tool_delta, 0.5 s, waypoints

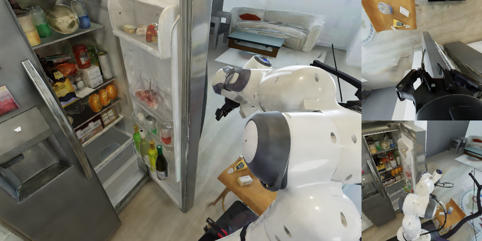R 199 604 727, -23 94 26, -77 -2 -64, 44. Camera 1756, 0 66 75, 100 0 0

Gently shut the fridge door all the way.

R441446530484480463501
